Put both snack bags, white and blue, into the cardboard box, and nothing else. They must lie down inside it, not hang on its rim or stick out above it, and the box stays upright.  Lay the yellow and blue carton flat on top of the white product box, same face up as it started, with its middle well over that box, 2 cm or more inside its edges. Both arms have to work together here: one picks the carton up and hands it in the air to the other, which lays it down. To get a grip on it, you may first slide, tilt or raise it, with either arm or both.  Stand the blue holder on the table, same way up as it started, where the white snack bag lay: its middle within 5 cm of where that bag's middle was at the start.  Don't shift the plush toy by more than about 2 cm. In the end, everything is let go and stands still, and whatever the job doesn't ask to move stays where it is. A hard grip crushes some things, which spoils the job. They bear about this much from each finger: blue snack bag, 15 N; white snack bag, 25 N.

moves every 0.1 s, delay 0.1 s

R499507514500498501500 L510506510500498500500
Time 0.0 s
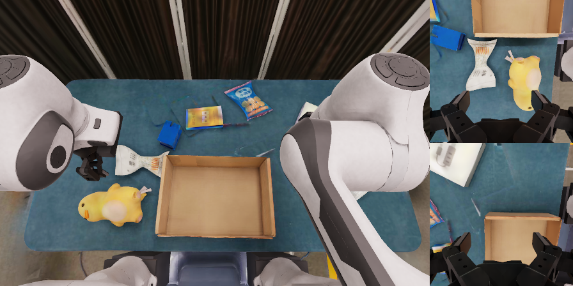C569 R554644297498600500502500400085e556559180 L431646294499600498498498400085e431559178

R498514529500497501500 L520512521500495499500
R497525550499495502460 L534521536500493499460
R496529561498494503460 L540525544501491499460
R496530566498494504464 L544526547501490499460
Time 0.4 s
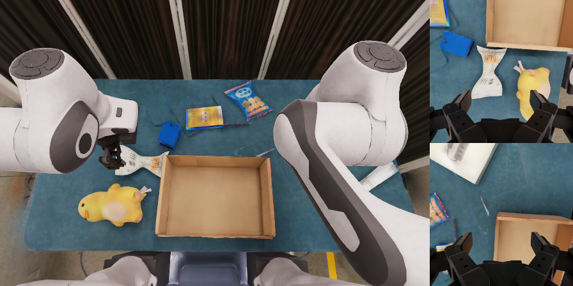C569 R553652311496600500508500400076e556555195 L440652304500600498506498400077e432556190

R496530565499493504474 L544526547500490498460
R496529564499493504484 L543525547500490498468
R496529564499493503494 L543526548501489498478
R497530564499493503500 L545528547501489499488
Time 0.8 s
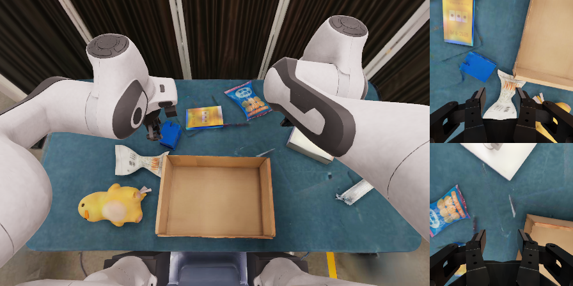C569 R551665338491600497518499402044e555554229 L459663324503600500522499402038e434553217

R497530563499493504500 L544528548501490499500
R499530559498492504500 L544529548501490499500
R500529558498491504500 L544529548501489499500
R499528555498490505500 L544530547500489499500
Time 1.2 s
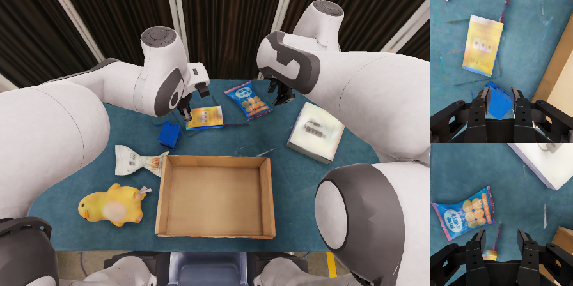C569 R550680366487599494531498405044e555568260 L480677346505600502539500408030e439561246

R499528553498490505500 L545530547500490499500
R502528550498490505500 L544531547501490499500
R502528549498490505500 L544531547501489499500
R502524542498491505500 L540529542501490500500
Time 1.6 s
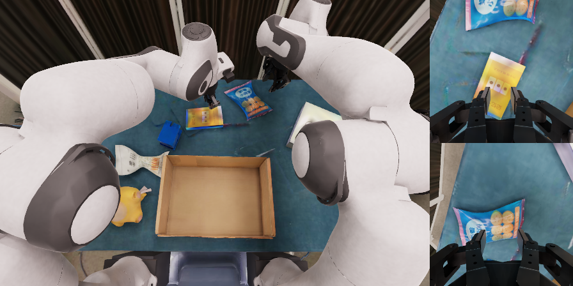C569 R550691384482598490544499410044e556586278 L497689363507600504551500414030e445573265

R502521537498492504500 L534526538500492500500
R502514527498494503500 L525518527500494500500
R501511520499495502500 L518512521500495500500
R501504509500497501500 L507505510
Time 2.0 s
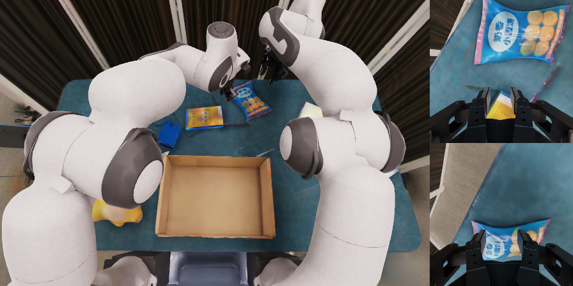C569 R550700397478596485553499415044e559607289 L510699377508600505560500420030e453589277

R500500502 L502501503
hold
hold
hold
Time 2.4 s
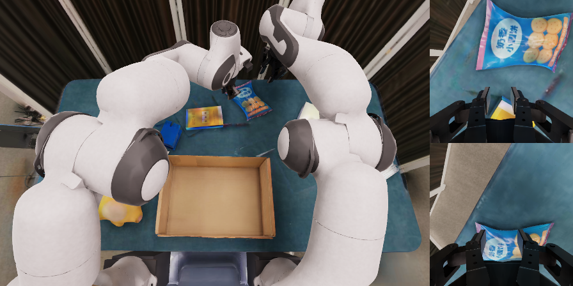C569 R550700399478596485555500416044e559612291 L511700378507600505561500421030e454592278

hold
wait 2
R501516500500502500500 L501516502500502500500
R502531499500503500500 L503531504500503500500
R502538499500502501500 L505538506501503499500
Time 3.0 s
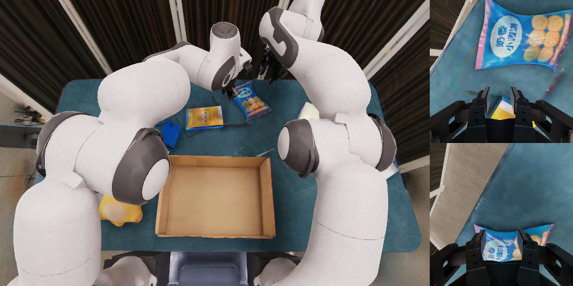C569 R551704399478596485553499415044e560613291 L511703378507600505560500420030e455593279

R501531500500502501500 L504532506
R501517501 L502518503
R500513501 L501513502
R499509501 L501509501
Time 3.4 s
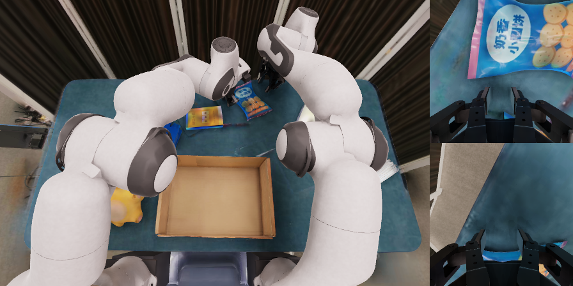C569 R552715398477596485551499414044e560618292 L512715379508600505559500419030e456601282

R500506501 L501506501
R500502501 L500503501
R500502501 L500503501
R500504501 L501505501
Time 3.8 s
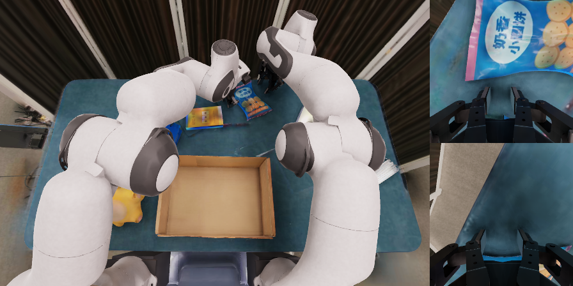C569 R551718398477596486551499414044e560620293 L512717379508600506559500419030e456602283

R500505501 L501506501
R500504501 L501507501
R500505501 L501508501
R500505501 L501508501
R500505501 L501508501
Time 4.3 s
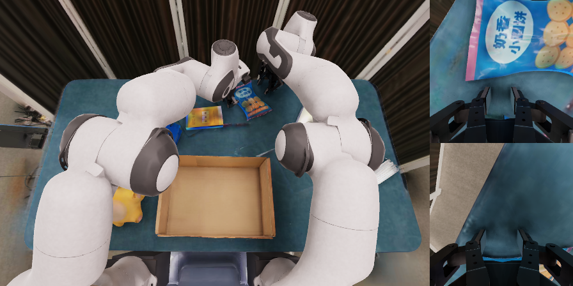C569 R551718398477596485551499414044e560620293 L512717379508600506559500419030e457602283

R500505501 L501508501
R500505501 L501508501
R500505501 L501508501
R500505501 L501508501
R500505501 L501508501
R500505501 L501508501
R500505501 L501508501
R500505501 L501508501
R500505501 L501508501
R500505501 L501508501
R500505501 L501508501
R499502500 L502503501
R499499500 L502499502
R497499499 L503499502
R496500498 L504500503
R496500498 L504501502
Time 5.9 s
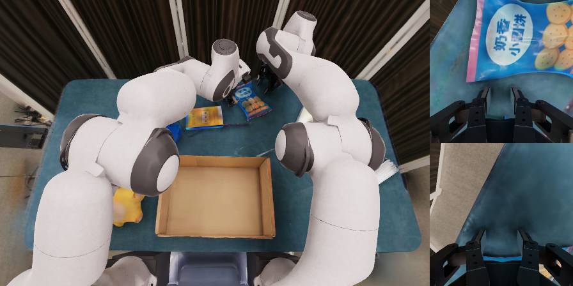C569 R551718398477596486551500414044e560619293 L513717380508600506559500419030e457602283

R497500498 L505502503
R496500498 L504501503
R496500497 L504501503
R496500497 L504501502
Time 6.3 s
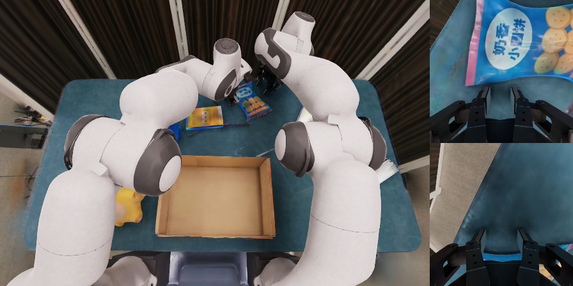C569 R550718397477596486551499414044e559618292 L514717381508600506559500419030e457604283

R496500497 L504501502
R497500498 L504501502
R497500498 L504501502
R497500499 L503501502
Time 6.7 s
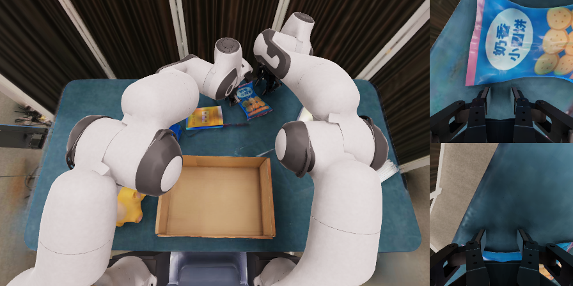C569 R549718397477596486551500414044e559617292 L514717381507600505559500419030e458605283

R497500499 L503500502
R497500499 L503500502
R497500499 L503500502
R497500499 L503500501
R498500499 L503500501
R498500499 L503500501
L503500501
L503500501
L503500501
L503500501
L503500501
L503500501
L503500501
L503500501
R498493499 L503492501
R498485499 L504485502
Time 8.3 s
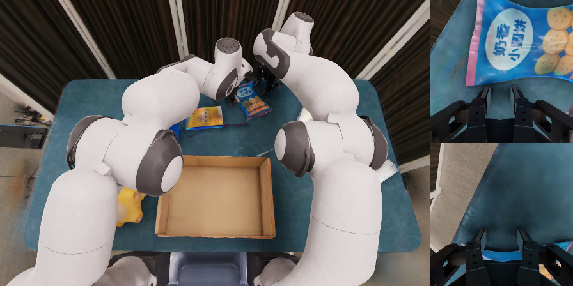C569 R549718397477596486551500414044e559615292 L515717381507600505559500419030e458603283

R497472497 L503471500500501500500
R497465494 L502464497
R494465485499501500500 L500464488
R493468477 L498467481500502499500
